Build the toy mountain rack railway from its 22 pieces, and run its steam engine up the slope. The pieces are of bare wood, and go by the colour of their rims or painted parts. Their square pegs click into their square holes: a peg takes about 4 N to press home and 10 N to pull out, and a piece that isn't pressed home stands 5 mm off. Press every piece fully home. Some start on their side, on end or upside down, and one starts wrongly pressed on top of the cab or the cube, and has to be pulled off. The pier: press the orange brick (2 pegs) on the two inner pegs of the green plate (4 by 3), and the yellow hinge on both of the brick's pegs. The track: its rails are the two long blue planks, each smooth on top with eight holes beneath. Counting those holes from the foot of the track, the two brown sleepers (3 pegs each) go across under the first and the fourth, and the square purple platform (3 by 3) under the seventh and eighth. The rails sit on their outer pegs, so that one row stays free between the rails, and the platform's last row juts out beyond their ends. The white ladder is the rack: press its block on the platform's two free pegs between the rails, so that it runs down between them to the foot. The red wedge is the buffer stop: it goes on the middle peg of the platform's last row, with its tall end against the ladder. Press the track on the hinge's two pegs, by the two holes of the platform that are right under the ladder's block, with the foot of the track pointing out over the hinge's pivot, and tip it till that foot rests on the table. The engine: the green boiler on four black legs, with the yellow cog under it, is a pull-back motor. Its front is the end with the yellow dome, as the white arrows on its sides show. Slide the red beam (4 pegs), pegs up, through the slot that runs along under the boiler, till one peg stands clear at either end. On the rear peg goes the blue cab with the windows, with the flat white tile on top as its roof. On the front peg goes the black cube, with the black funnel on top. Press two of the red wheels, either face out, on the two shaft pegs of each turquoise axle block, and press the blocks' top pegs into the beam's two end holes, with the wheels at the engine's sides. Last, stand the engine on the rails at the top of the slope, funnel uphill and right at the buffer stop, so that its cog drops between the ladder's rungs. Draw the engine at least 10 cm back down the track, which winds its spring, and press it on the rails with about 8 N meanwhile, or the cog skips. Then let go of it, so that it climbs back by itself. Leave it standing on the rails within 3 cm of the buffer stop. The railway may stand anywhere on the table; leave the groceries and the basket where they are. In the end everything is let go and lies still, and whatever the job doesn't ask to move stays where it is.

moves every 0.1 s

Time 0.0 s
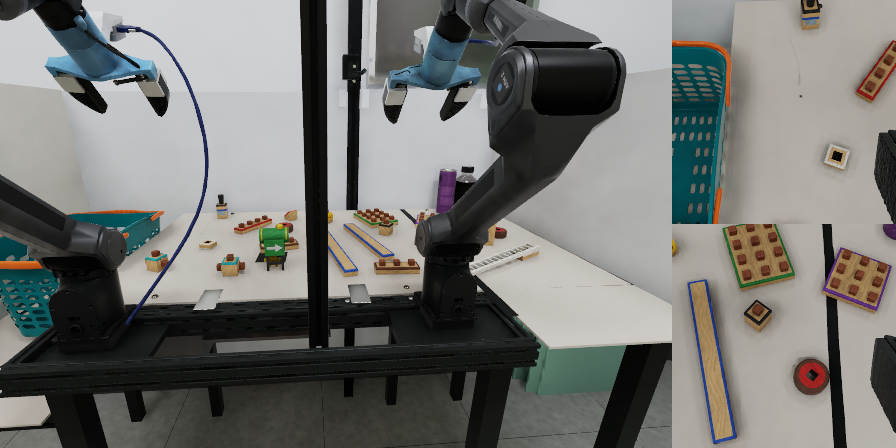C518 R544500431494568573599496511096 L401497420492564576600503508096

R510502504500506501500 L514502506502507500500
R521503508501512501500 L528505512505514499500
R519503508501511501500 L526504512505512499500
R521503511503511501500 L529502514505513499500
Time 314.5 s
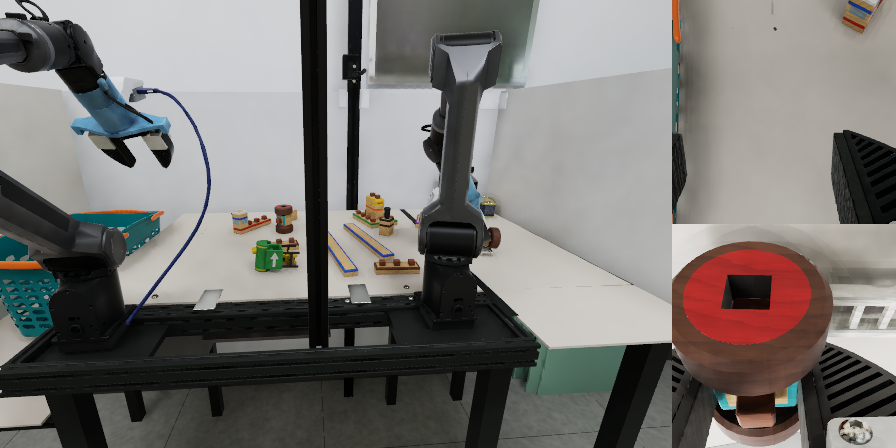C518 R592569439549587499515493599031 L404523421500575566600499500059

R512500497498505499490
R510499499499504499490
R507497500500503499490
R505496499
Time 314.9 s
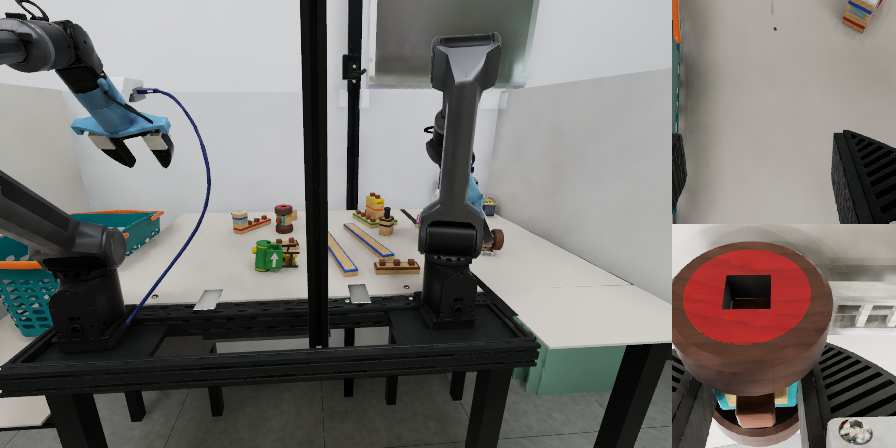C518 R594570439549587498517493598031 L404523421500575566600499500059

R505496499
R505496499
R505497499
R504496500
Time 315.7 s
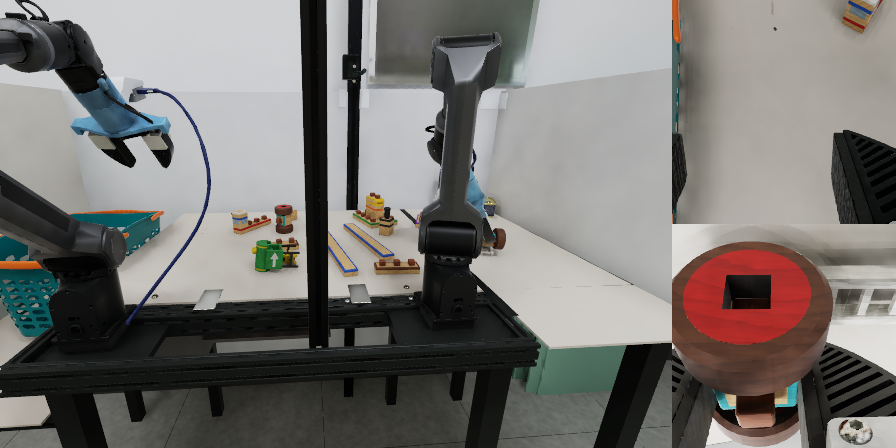C518 R595569439550587497518493598031 L404523421500575566600499500059

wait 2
R501500499
R501501498
R501504498
R500507499
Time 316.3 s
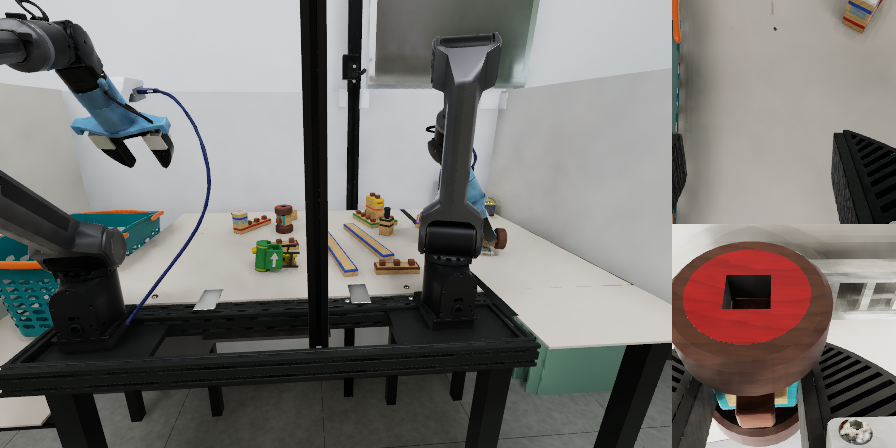C518 R595569439550586496519493598031 L404523421500575566600499500059

R499507499
R498510499
R497512500
R497512500
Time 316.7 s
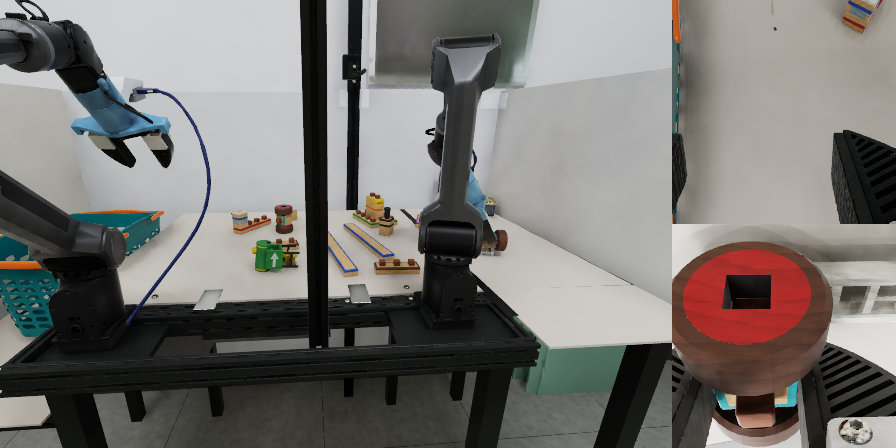C518 R596571439551586496519493598031 L404523421500575566600499500059

R497509500
R497507499
R497507499
R497507499
R497507499
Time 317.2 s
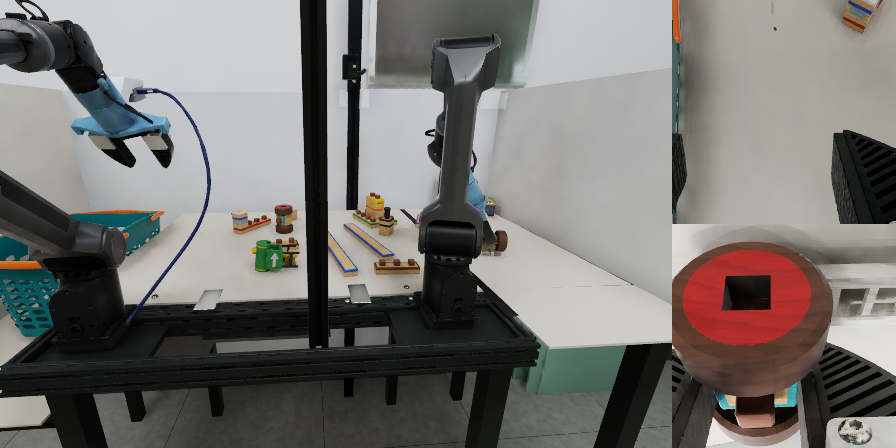C518 R596571439551586497519492598031 L404523421500575566600499500059

R497507498
R497506498
hold
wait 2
R499500500499500500529
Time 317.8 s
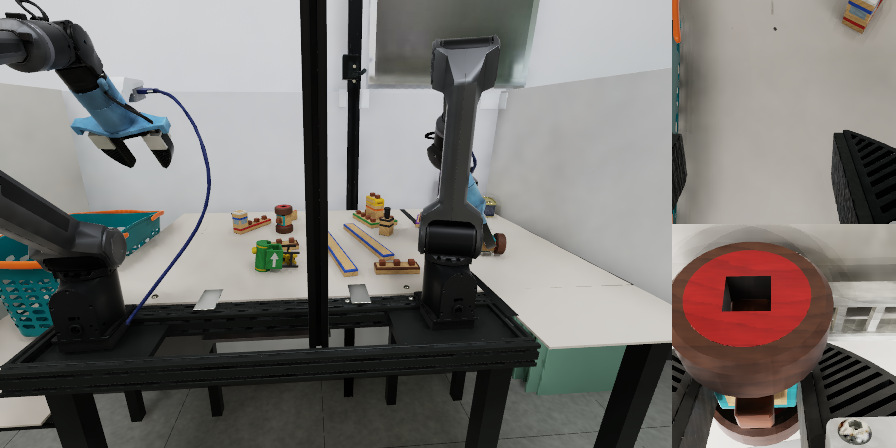C518 R595573439550586497518493598033 L404523421500575566600499500059

R500500500499500500529
R500500500500500500524
R500498500500500499506
hold
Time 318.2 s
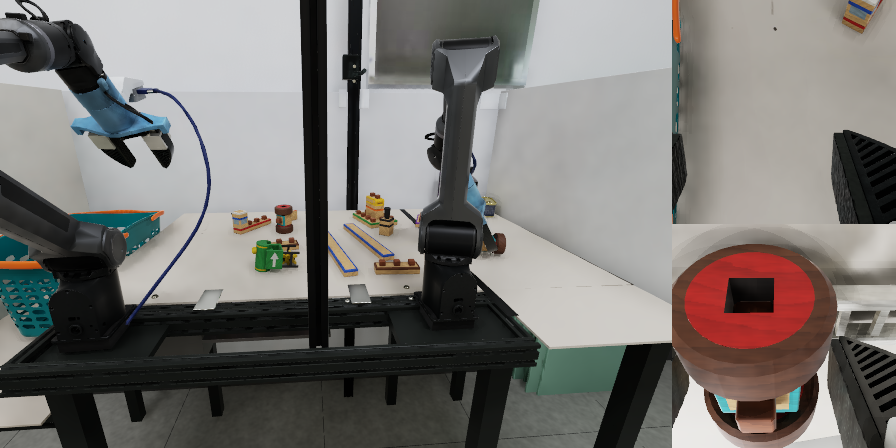C518 R595573438550586496519494598058 L404523421500575566600499500059

hold
hold
hold
hold
hold
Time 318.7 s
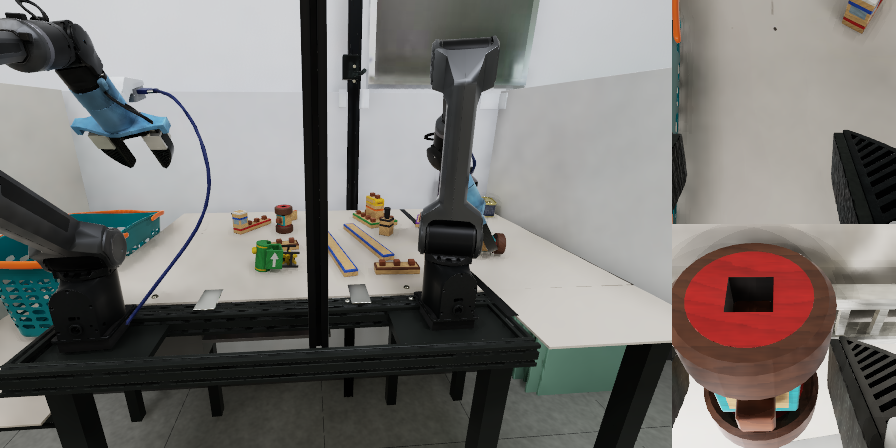C518 R595573438550586496519494598058 L404523421500575566600499500059

hold
R500491500 L510506511499506500520
R500482500 L519511521499513499520
R500480501 L521511523499514499512
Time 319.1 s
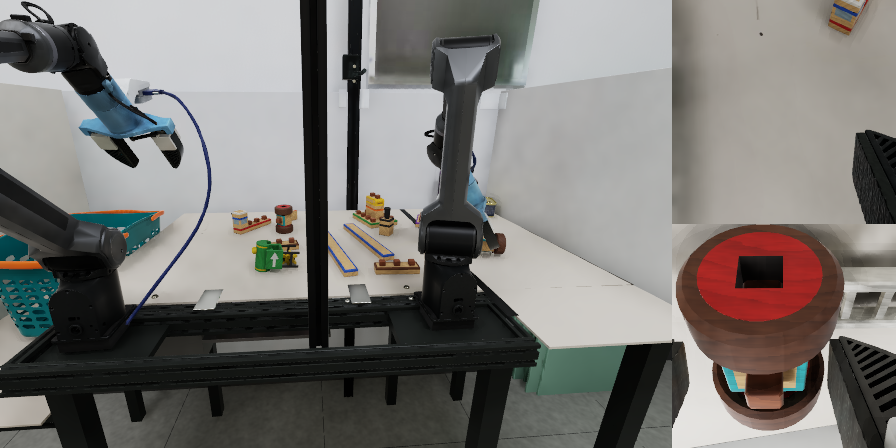C518 R595571437551586495519494598058 L406523423504575566600499496077

R496481503504502501500 L524515526498515499500
R493483505507504502500 L528517528496515499500
R490484505509505502500 L529518530496515499500
R489486505511507502500 L529517531496514499500
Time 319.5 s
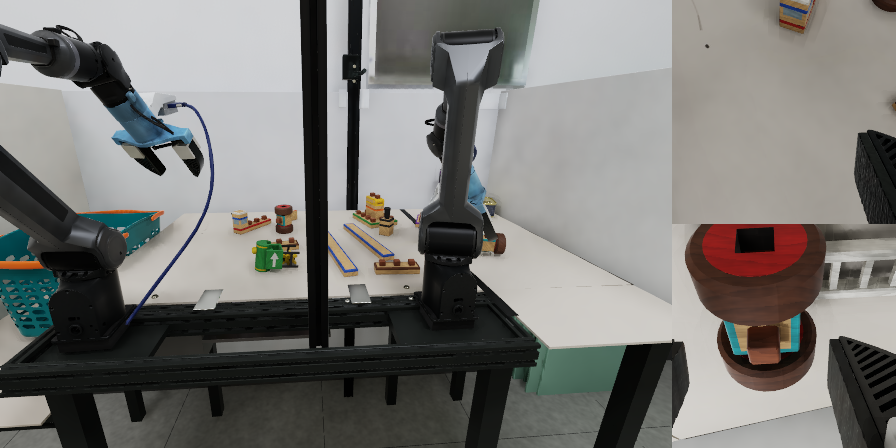C518 R594565438551586498522489597058 L416530433517578560597497477079

R488487505512510503500 L530515533497514499500
R488489503512511504500 L531515534497513498500
R491493502508508503500 L522508523499509499500
R489492502509508503500 L522508523499508499500
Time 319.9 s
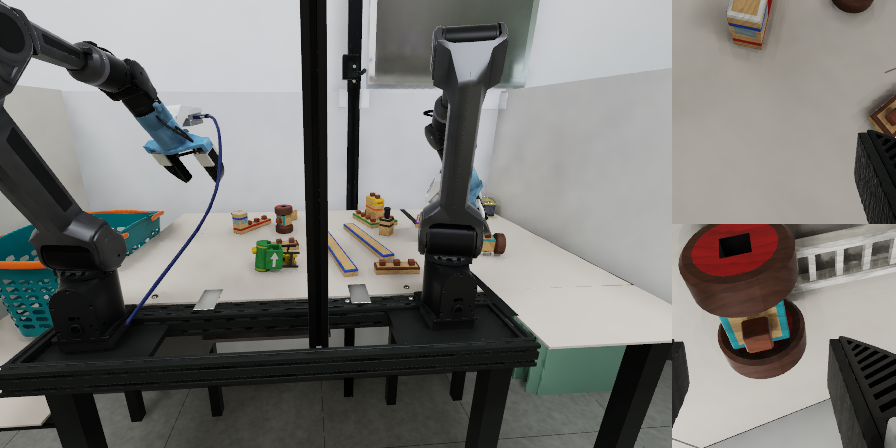C518 R591561439549587503532479593058 L424535442525581553593494465079

R487490502511508504500 L525510526499509499500
R484489501513509504500 L530513530499511499500
R488493500509507504500 L522509522500508499500
R487493500509507504500 L522509522500507499500
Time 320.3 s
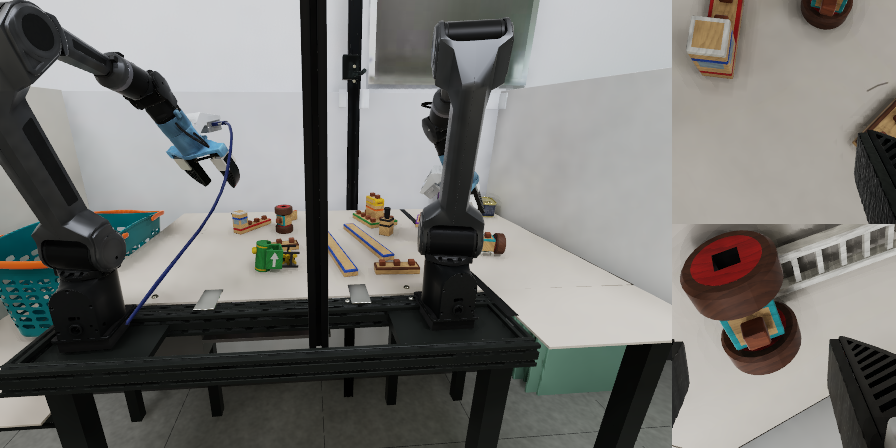C518 R587558439548587509540469587058 L431539449531581549589493456079

R484491500510507505500 L525510525500508499500
R481488500512508506500 L531513530501509499500
R486492500509506505500 L523510521501507499500
R485492500509505505500 L523509521502506499500
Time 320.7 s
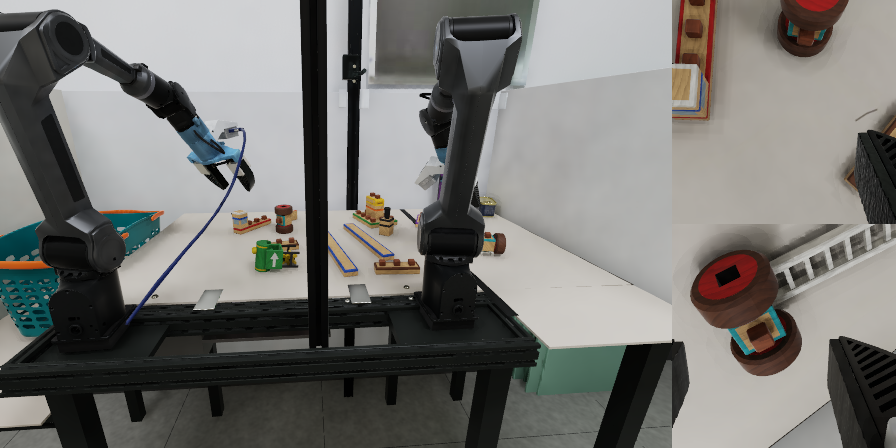C518 R583554439545588516547462580058 L439543457535581546585492449079

R482491500511505506500 L526510524502507499500
R479488500513506507500 L531512529503508499500
R485492500509505505500 L523509521502506500500
R485491500509505506500 L523509521503505500500
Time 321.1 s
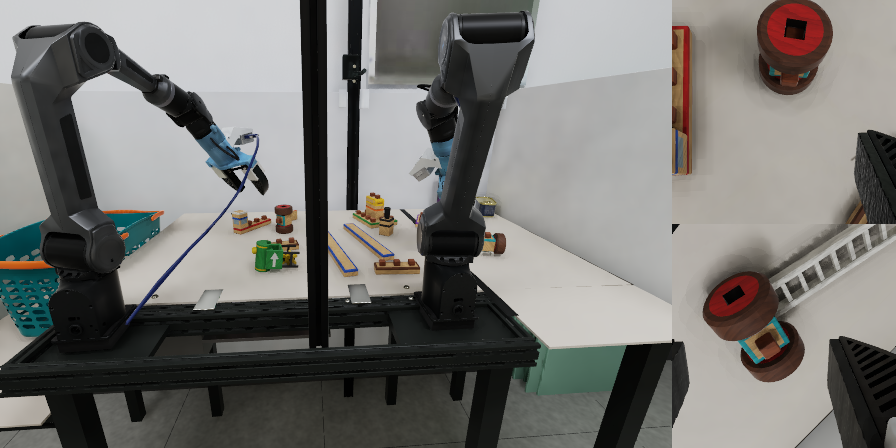C518 R578551439542588523552456573058 L446546464539580545582493443079

R482489500511505507500 L527510524504506499500
R478487499513505508500 L532513529505507499500
R484491500510504506500 L523509520503505499500
R484491500509504507500 L524509520504505499500
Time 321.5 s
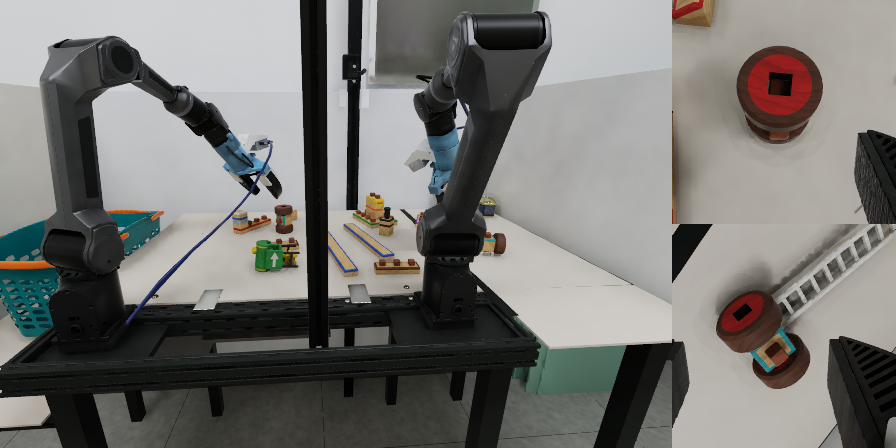C518 R573547438539587531558451565058 L454550472542579545577495437079

R482489500510504508500 L527509523506506499500
R478486500512504510500 L533512528508507499500
R483491500509503508500 L524509520506505500500
R480488499511503510500 L513504510503502500500
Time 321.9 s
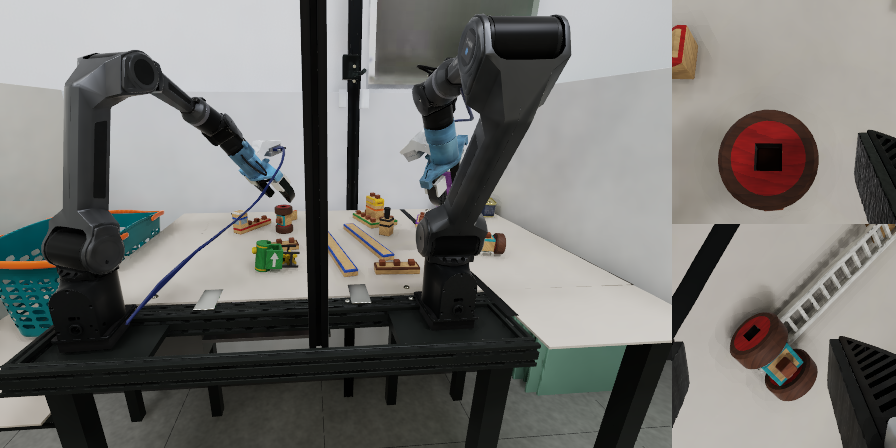C518 R568543438533586540565449557058 L462554479545576547573499432079

R474484499514503512500 L505500504
R468479498516504516500 L503499502
R466478498516505519500 L503500501
R466478497514505521500 L502501501
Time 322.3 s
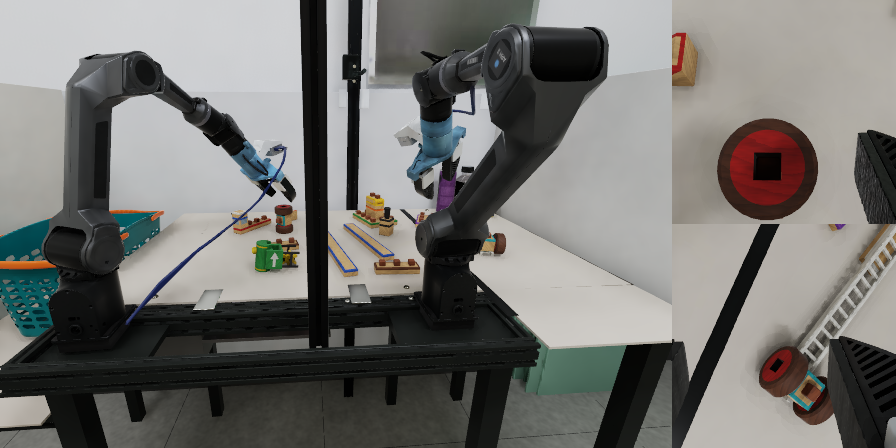C518 R559537436522582552575451545058 L463554479546575548573499432079

R465477497514505521500 L502501501
R465475498513505522500
R466473499512505523500
R477479501508504517500
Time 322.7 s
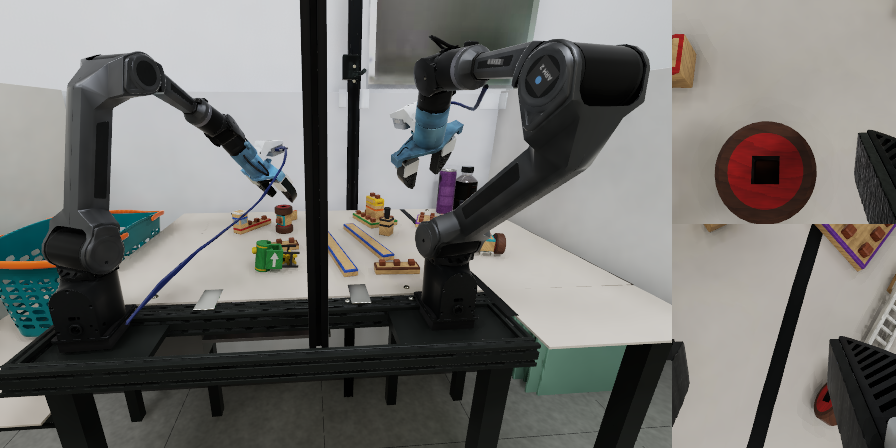C518 R549531435509579561586464535058 L463554480546575548573499432079

R479481500506504517500
R479482500505504517500
R480482500505504516500
R481483500504505516500
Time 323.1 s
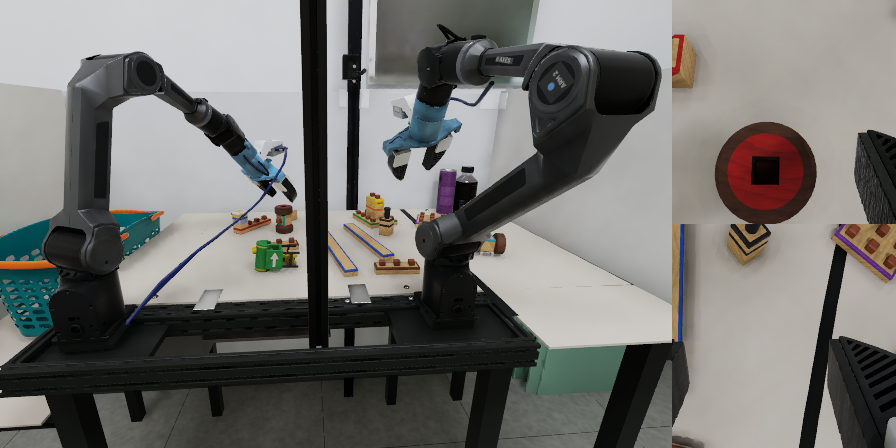C518 R544528434500578563593476529058 L463554480546575548573499432079

R483485500503505515500
R485486501502505514500
R487487501502504512500
R487487501502504511500
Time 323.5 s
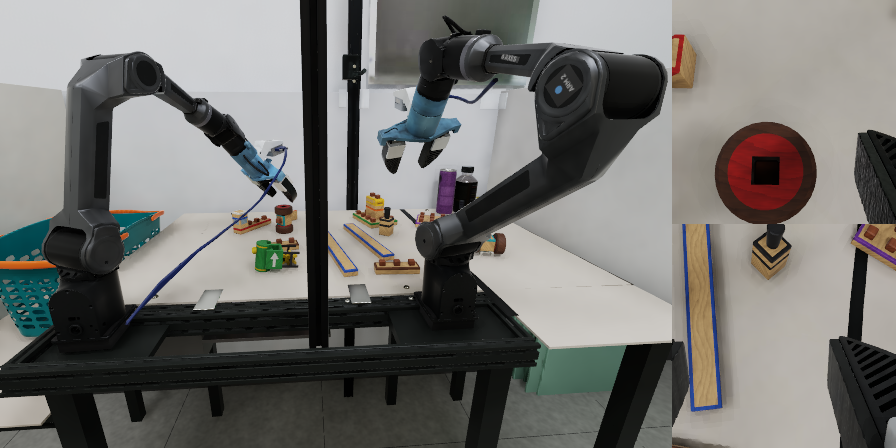C518 R540525433494577564597488523058 L463554480546575548573499432079

R488488501501504511500
R487489501501505512500
R488489501501504511500
R492491502501503508500
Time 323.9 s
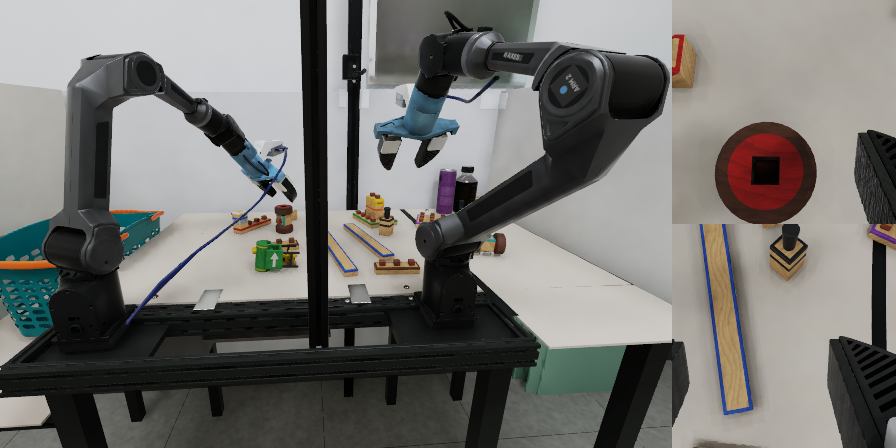C518 R537524432490577563598498518058 L463554480546575548573499432079

R494491503502501505500
R495492503502500503500
R496492504503500502500
R497492504503500502500
